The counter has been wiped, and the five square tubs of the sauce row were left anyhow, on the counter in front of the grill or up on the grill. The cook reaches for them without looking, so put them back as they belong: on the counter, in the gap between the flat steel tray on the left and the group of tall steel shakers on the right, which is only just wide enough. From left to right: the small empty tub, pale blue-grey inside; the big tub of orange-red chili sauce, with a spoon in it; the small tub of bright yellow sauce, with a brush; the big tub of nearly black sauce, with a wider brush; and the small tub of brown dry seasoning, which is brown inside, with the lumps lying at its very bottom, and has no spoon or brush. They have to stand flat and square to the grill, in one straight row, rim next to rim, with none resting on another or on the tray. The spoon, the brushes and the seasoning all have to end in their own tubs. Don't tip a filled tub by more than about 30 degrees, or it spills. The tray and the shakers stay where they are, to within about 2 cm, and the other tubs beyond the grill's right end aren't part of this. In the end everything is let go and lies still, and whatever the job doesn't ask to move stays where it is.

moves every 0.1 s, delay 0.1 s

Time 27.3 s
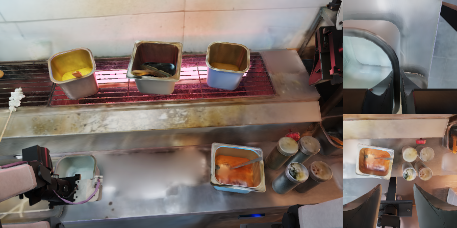C556 R584599340499586551600498505046 L425695303529595515505515401007

L498507500
L497508500
L497509500
L497509500
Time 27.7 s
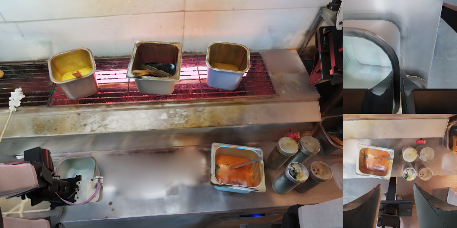C556 R584599340499586551600498505046 L424697303529595516505515401007

L498506500
L499503500
hold
hold
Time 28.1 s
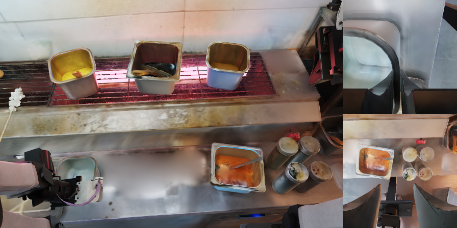C556 R584599340499586551600498505046 L424698303528595516505515401007

hold
L500501498
L500501498
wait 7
R496506500 L500501499499499500540
R491513500 L500501498499499500540
R481527498502501498500 L499500499499499500528
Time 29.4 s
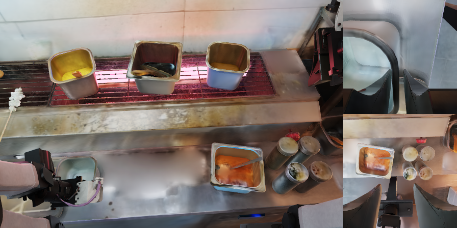C556 R584603340499587549600499504046 L424699302529595515505514401045

R471535495505502496500 L498499502
R465544490506504494500 L498494503
R464550490507507493500 L498490503
R465555491507509491500 L497484506
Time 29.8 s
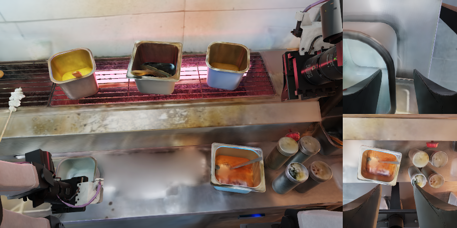C556 R570619339500584554600495508046 L425699301530595513505512401046

R467557492507511490500 L496478512504500502500
R469556493509513489500 L495472515505500502500
R470555495510513489500 L495469516505500502500
R471554497512514489500 L494462516505498502500
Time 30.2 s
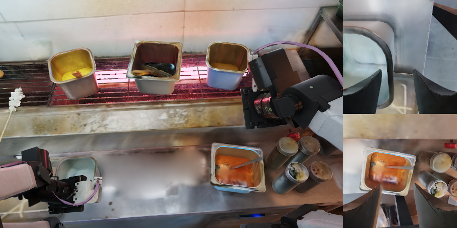C556 R555641336509581558599485505046 L425692301530595513505512401046

R471556498511514489500 L495456516504496502500
R470558498511513489500 L494447522504489502500
R469556499512512490500 L494442527504482502500
R471553500512511492500 L494434531503471502500
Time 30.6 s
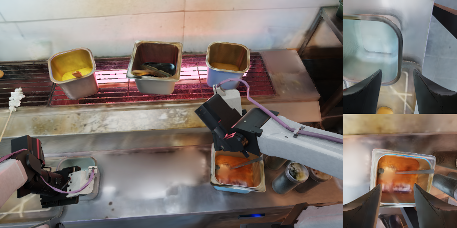C556 R542663334522575562596473498046 L424677304528595515513512402046

R474550500512510494500 L494429531502463501500
R484538501511508496500 L494428531502456499500
R491527502509506497500 L494429529502452497500
R497510504508504499500 L495432526502450495500
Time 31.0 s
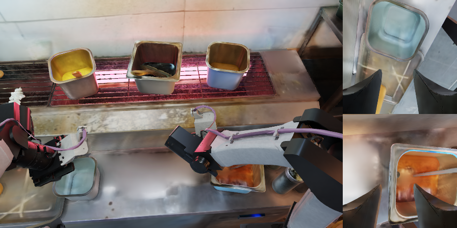C556 R535680332530570565594468491046 L422655313520595526548513413046

R499501505506503499500 L496435524502449493500
R499496504506502499500 L496436524502449492500
R499496504505501499500 L497434524503449491500
R499496504504500499500 L497430525505450490500
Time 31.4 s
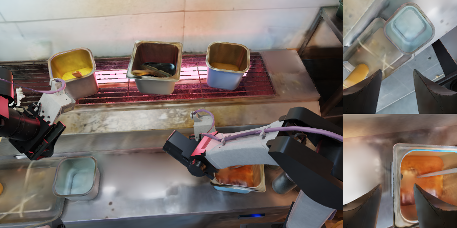C556 R534681332532569565594468488046 L421637320513593533580510441046

R499497503504500498500 L497427526507450489500
R499497503503500499500 L497429526507456489500
R499498502 L497432525507462490500
R499498502 L498448520505472492500
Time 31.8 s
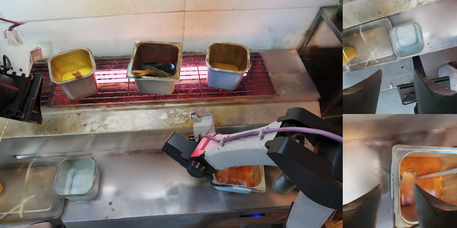C556 R535680333533566567594467487046 L420612329504590543599501488046

R499499502 L498462515505480495500
L499479507503488498500
L499488503502493500500
L499492501502497501500
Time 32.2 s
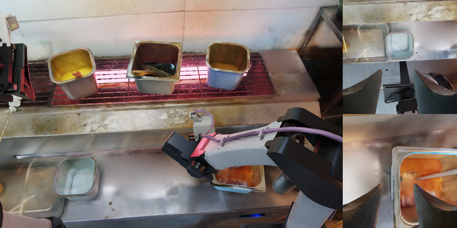C556 R534680333533566568594468486046 L420604333501589545600497503046

L499493501
L499493501
L499493501
L499495500
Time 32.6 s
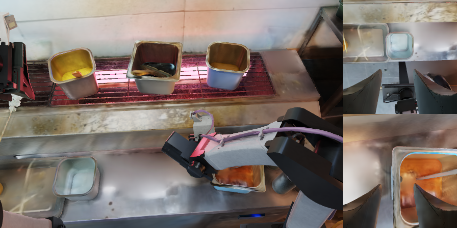C556 R534680333533566568594468486046 L420603333501589546600497504046

L500497500
hold
hold
hold
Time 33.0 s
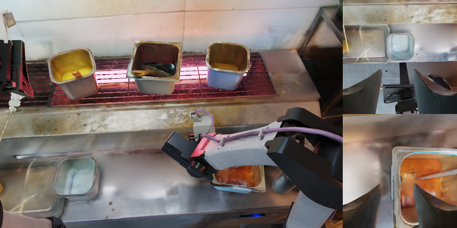C556 R534680333533566568594468486046 L420602333500588547600498505046

hold
hold
R502509499500499500518
R504518499500499500518
R512530495498499497510
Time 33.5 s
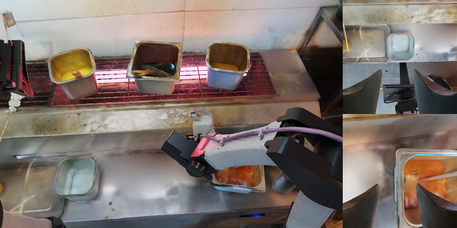C556 R532681335529565570595473486063 L419602333500588547600498505046

R521538491496500495500
R522536490496500495500
R521532492496500495500
R519526493496500496500
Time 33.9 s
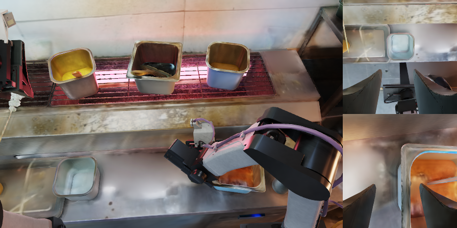C556 R535692334530565570595471487064 L419602333500588547600498505046

R518522493497500496500
R515515493497500496500
R513510493496500496500
R511506495497501497500
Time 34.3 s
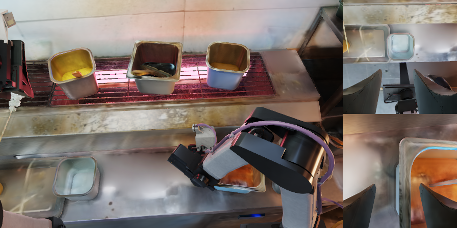C556 R537696333530565570594470487064 L420602333500588547600498505046

R510505495497501498500
R510505495498501498500
R510505495497501498500
R509504496498500498500
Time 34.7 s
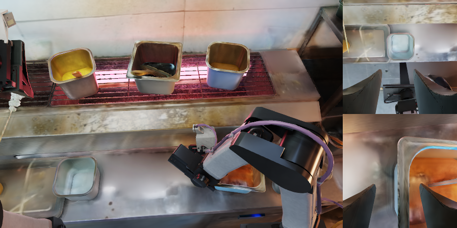C556 R538696333531565569594469487064 L420602333500588547600498505046

R505502497
R503502498
R500501500
R499500500
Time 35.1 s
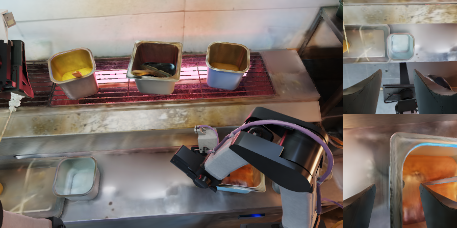C556 R539697332532566568594467488064 L420602333500588547600498505046

hold
hold
R500500500500500500460
R500500500500500500460
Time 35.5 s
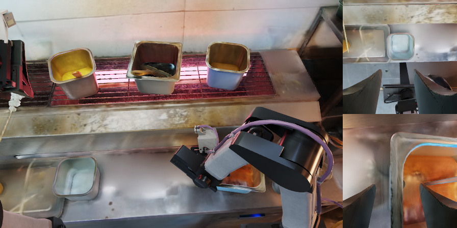C556 R539697332532566568594467488046 L420602333500588547600498505046

R500500500500500500460
R500500500500500500475
R500500500500500500486
R501500499499500499488
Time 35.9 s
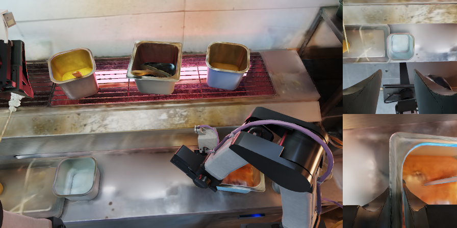C556 R539697332532566568594468487013 L420602333500588547600498505046

R501500499500500500488
R500500500500500500488
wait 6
R500498500
R500496500
R500490500
R499484501
R498478501
R497473504
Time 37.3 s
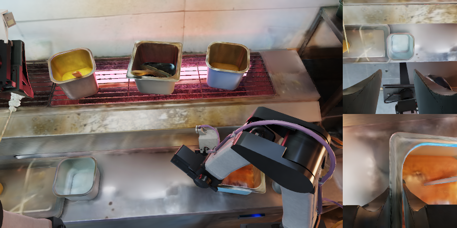C556 R540697330532569565594468488013 L420602333500588547600498505046

R496474509505499500490
R495475514508499500490
R497476516509499498490
R498476516510500498490
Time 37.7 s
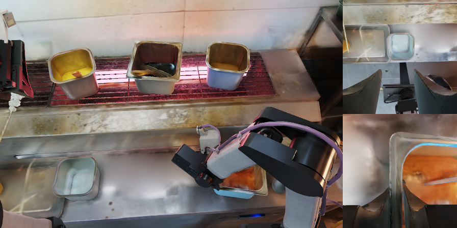C556 R539696328530572562595469490013 L420602333500588547600498505046

R498476516510500498490
R498476516510500498490
R498478516510500498490
R500482515509500496490
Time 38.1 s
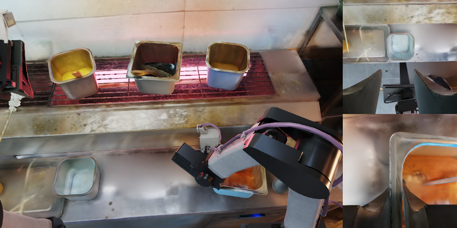C556 R538694329529572564595471489013 L420602333500588547600498505046

R501487512507500496490
R502490509506500496490
R501493506504500497490
R501495504503500498490
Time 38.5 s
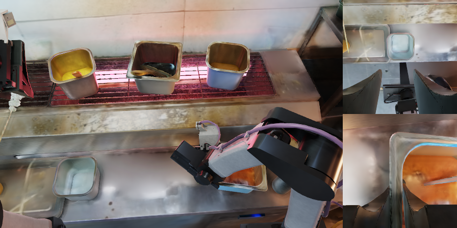C556 R539691332531567567594469488013 L420602333500588547600498505046

R499497503
hold
hold
hold
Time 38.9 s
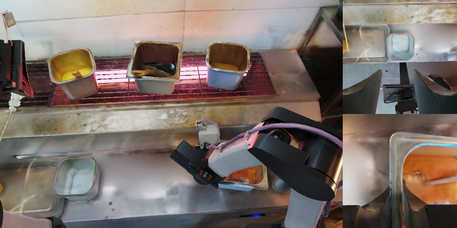C556 R539690332532566568594468487013 L420602333500588547600498505046

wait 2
R493499496
R485497492499500501490
R474496485500496502490
R465496479500493504490
R458495471500486505490
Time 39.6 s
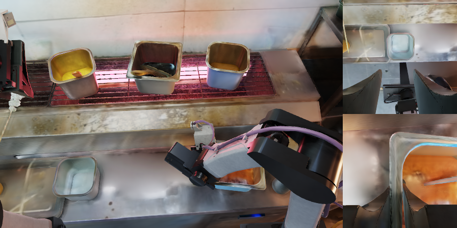C556 R533688329529566569594467492013 L420602333500588547600498505046

R455495466499481505490
R453494461499475504490
R452494458498470502490
R456497458498466500490
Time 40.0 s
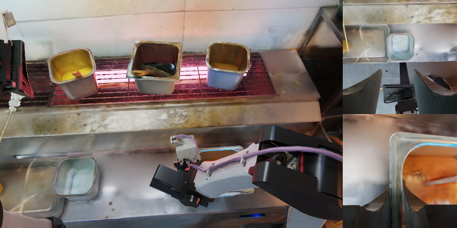C556 R517685318507565575595472515013 L420602333500588547600498505046

R463500458497463497490
R472503460497462494490
R477506461498461491490
R478507464499460491490
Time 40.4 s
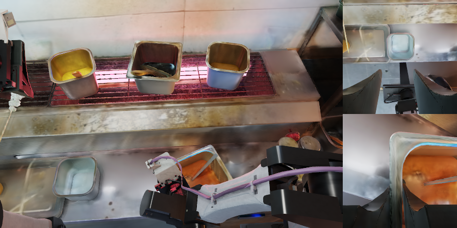C556 R503682308480564574586474545013 L420602333500588547600498505046

R477506466499459492490
R477506468499457493490
R477506470499456493490
R475507472499455494490
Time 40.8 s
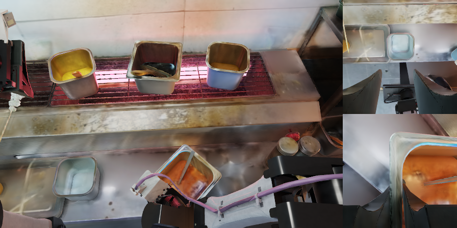C556 R494683300454564561559470575013 L420602333500588547600498505046

R473507473499454495490
R469508478498455496490
R468510482498456496490
R464514489498460497490
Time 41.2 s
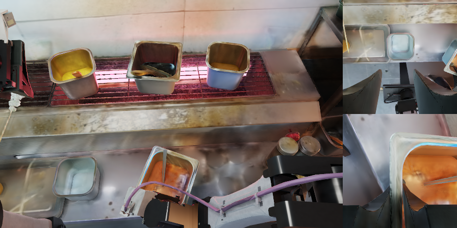C556 R486683295436566541525467591013 L420602333500588547600498505046

R456514492497462499490
R445508495496470503490
R439501497496478506490
R441499498496484507490
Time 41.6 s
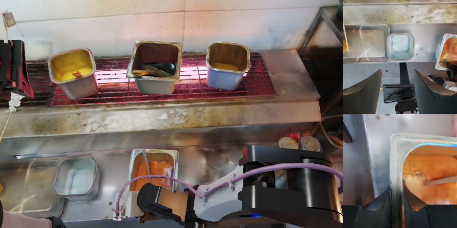C556 R476689298434570526501466594013 L420602333500588547600498505046

R449500500495488507490
R457503501494491506490
R462504502494492505490
R465502501494493506490
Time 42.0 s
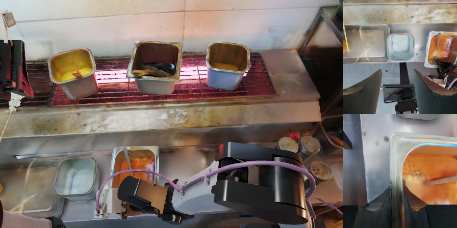C556 R466691301433570524497466594013 L420602333500588547600498505046

R465499499494492507490
R470496496495492508490
R475494493495492508490
R480494491495492507490
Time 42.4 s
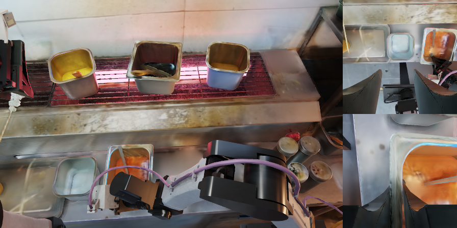C556 R462692303433571524497466594013 L420602333500588547600498505046

R480494491494493507490
R480494491494493507490
R480494491494493507490
R482494490495493507490
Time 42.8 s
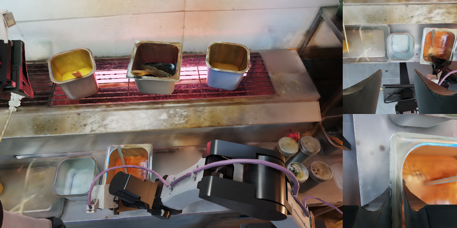C556 R461692303432570522496466594013 L420602333500588547600498505046

R487495490495494505490
R492498491496495503490
R496500493497496502490
R498501496498498501490
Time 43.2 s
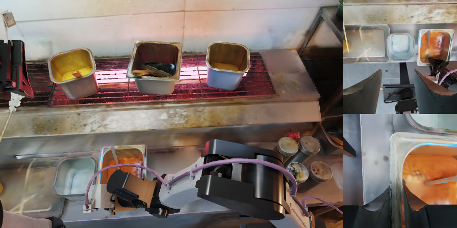C556 R458691302428568518494469595013 L420602333500588547600498505046

R500501498
hold
hold
hold
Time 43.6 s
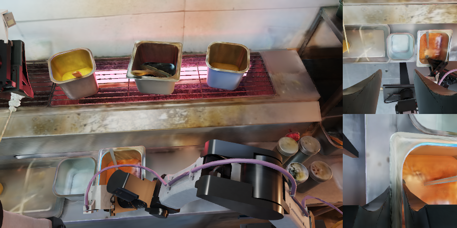C556 R457691301428567515493470595013 L420602333500588547600498505046

R500504502
R500508504
R500509504
R500509502
R498507501
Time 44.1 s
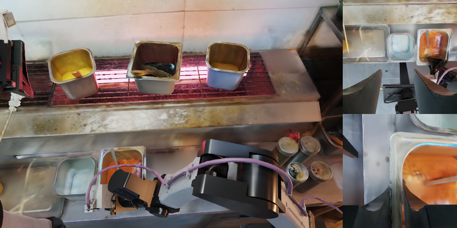C556 R458694302428568516493471595013 L420602333500588547600498505046

R495505500
R494505500
R495506499
R496505499
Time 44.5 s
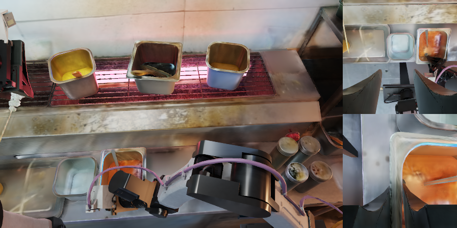C556 R457696302428567516493470595013 L420602333500588547600498505046

R497502499
R498502498
R499502498
R500502498
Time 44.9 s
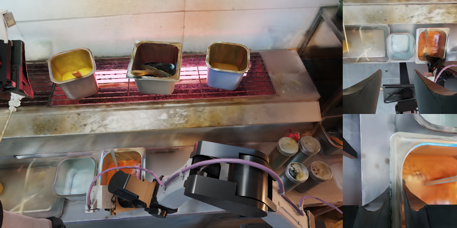C556 R456696302427567516494470595013 L420602333500588547600498505046

R500502498
R500502498
R500502498
R500502498
R501502499
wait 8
R501501500500501499534
R501501500500500499534
R502502499499501499525
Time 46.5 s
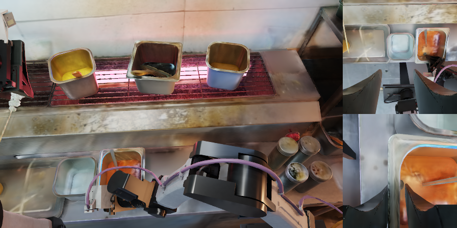C556 R453694304425564519495466594045 L420602333500588547600498505046

R511511494496500496500
R513513493496500496500
R512513493496500496500
R512512493496500496500
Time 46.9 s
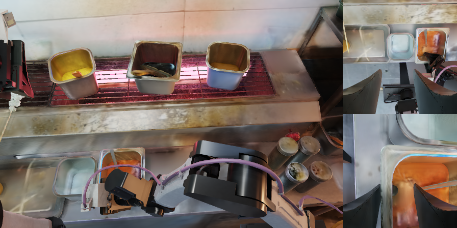C556 R454694304426564519495466594046 L420602333500588547600498505046

R508509494497500497500
R505505496
R502496496
R501490495
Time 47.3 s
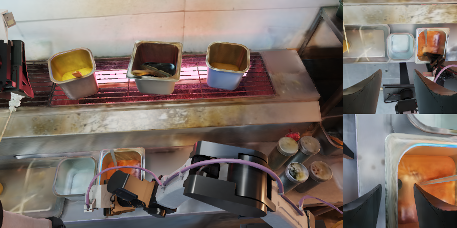C556 R456697303428567518495468595046 L420602333500588547600498505046

R499479494
R495468494500499503500
R492457493501499505500
R492454491501499504500
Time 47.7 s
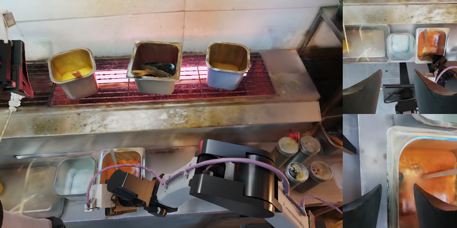C556 R458692303430569518494470595046 L420602333500588547600498505046

R499452493499501503500
R503450497498503502500
R517448505497506502500 L504501510500498501500
R529448511495509502500 L507503520501497502500
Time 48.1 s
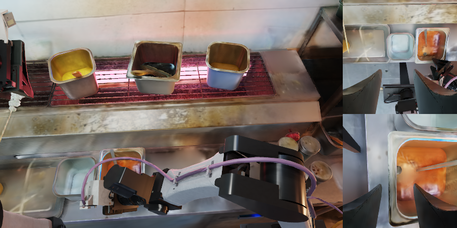C556 R462680300432572516495473596046 L420602333500588547600498504046

R544449517493514501500 L513506542505492506500
R555452523491518500500 L516509559507487510500
R560454524490521499500 L519512569509481514500
R560454522489523499500 L517513573512476516500
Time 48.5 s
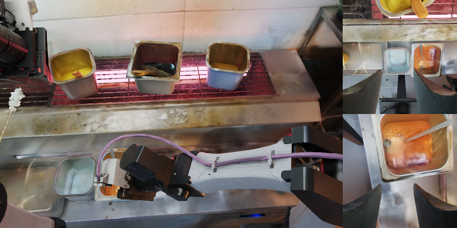C556 R481665306440577522511481598046 L429605352493584554600504507046

R559454521489525500500 L514512575514474517500
R559455521489527500500 L511510575515474516500
R558453522491529501500 L508509571511479513500
R554449525492530502500 L507510567508484509500
